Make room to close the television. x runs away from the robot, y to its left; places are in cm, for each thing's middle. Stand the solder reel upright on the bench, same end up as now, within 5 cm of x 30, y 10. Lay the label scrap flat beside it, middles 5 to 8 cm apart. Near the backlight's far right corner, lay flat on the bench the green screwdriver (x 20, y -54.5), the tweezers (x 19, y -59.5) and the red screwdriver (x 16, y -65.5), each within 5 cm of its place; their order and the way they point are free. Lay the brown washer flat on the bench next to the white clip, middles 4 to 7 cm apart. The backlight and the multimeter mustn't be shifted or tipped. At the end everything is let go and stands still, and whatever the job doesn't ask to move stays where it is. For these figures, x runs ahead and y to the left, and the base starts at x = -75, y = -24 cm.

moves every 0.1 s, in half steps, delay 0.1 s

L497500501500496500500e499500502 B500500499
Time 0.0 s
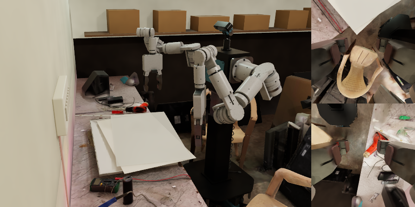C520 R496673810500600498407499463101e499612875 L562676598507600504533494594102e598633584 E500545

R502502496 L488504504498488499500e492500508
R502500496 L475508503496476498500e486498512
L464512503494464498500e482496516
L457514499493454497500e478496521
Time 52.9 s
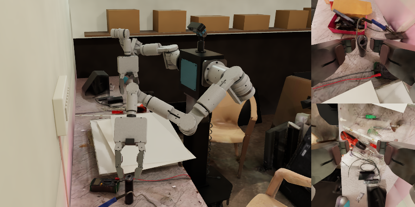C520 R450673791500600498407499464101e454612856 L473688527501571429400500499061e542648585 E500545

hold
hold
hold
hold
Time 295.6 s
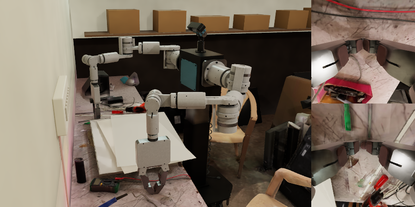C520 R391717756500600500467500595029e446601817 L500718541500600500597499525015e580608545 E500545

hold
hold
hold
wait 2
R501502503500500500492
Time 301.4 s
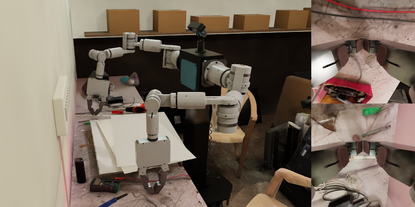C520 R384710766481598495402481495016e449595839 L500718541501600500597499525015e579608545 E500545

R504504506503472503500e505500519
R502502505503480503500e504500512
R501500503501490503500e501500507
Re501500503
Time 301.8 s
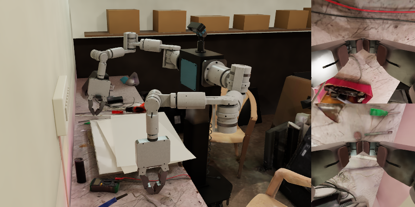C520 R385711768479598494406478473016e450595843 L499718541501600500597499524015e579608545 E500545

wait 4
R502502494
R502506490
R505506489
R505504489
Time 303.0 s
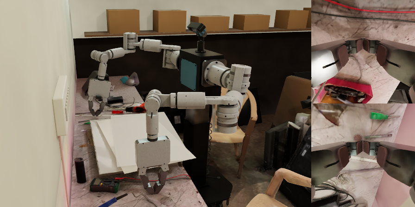C520 R385711765479597493407478472016e450595842 L499718541501600500597499524015e579608545 E500545

R502506494
R502506494
R502506496
R502504496
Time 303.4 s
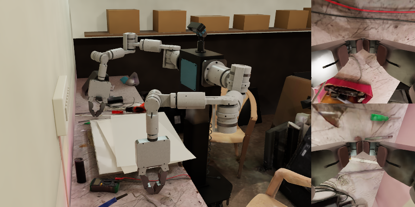C520 R386712764479597493407478472016e450596841 L499718541501600500597499524015e579608545 E500545

R502504496
R502504496
hold
R502504501
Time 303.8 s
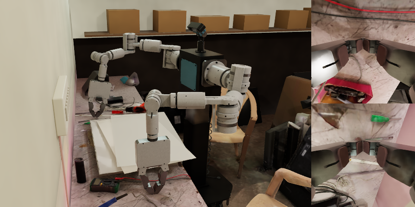C520 R386713763479597493407478472016e450596841 L499718541501600500597499524015e579608545 E500545

R500504500
R500506500
R500506500
R500506500
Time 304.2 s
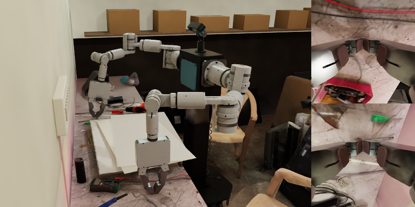C520 R386714763479597493407478472016e449597841 L499718541501600500597499524015e579608545 E500545

R501504498
R503504499
R500506500
R500504500
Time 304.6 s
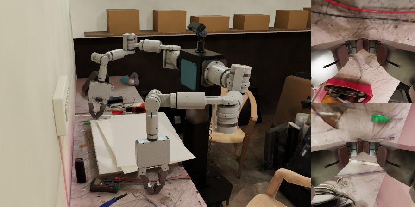C520 R386715763479597493407477472016e449597840 L499718541501600500597499524015e579608545 E500545

hold
hold
hold
hold
R500502500
hold
hold
hold
hold
R500502500
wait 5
R500502500
R500504500
hold
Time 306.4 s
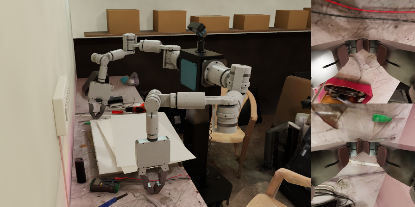C520 R386716763479597493407478472016e449597840 L499718541501600500597499524015e579608545 E500545

hold
hold
hold
hold
R500502500
hold
hold
hold
hold
hold
R500502500
hold
hold
hold
hold
R502502501
R502504501
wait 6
R504498491
R508496481
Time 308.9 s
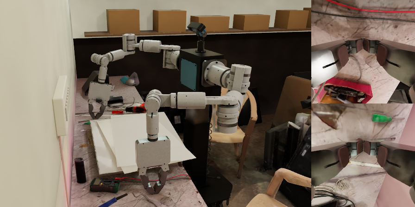C520 R386717762478597493407477472015e449598840 L500718541501600500597499525015e579608545 E500545

R510498476
R511500474
R506498481
R506500481
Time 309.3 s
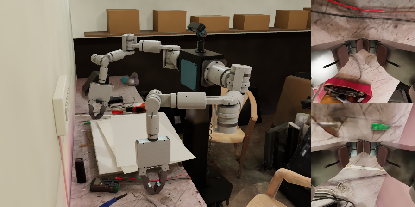C520 R388717757478597493407477472015e448598837 L500718541501600500597499525015e580608545 E500545

R508500475
R508500481
R508500481
R510500476
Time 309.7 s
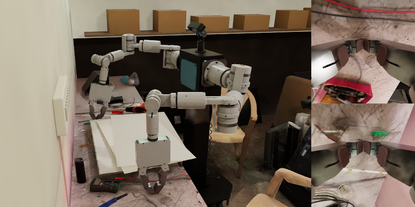C520 R389717753478597493407477472015e448598834 L500718541501600500597499525015e579608545 E500545

R508500480
R508500480
R508498475
R506498481
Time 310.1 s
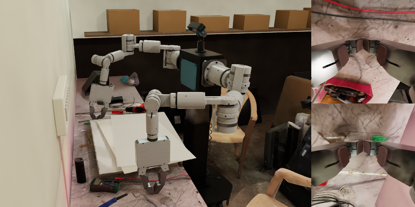C520 R391717749478597493407477472015e447598831 L499718541501600500597499524015e579608545 E500545

R508500481
R510500476
R508500481
R506500479
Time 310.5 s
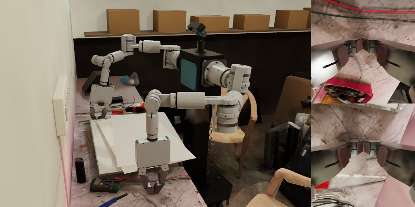C520 R393717745478597493407477472015e447598827 L499718541501600500597499524015e579608545 E500545

R508500475
R508500481
R504500480
R500500474
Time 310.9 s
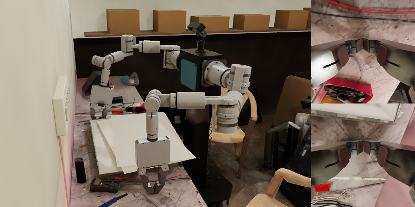C520 R394717741478597493407477472015e447598824 L499718541501600500597499524015e579608545 E500545

R500500478
R492500484
R483500482
R488498487
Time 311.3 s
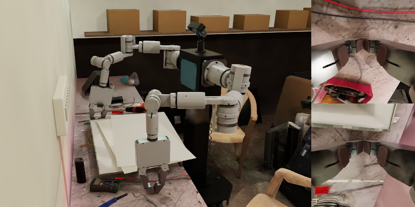C520 R392717737478597493407477472015e446598820 L499718541501600500597499524015e579608545 E500545

R487500490
R479500489
R484500491
R484500491
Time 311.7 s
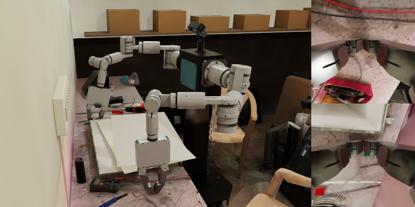C520 R389717735478597493407477472015e446599816 L499718541501600500597499524015e579608545 E500545

R478500491
R484500491
R484500491
R476500490
